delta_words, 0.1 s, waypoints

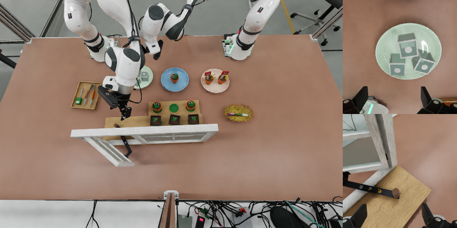R -306 739 261, -42 80 -44, -71 1 70, 88. L -218 762 640, -41 91 6, -16 -1 -99, 86. Camera 935, -2 94 33, 100 2 0

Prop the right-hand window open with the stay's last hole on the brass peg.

R right 3 away 2 tipright 1 close 1 L right 1 open 1
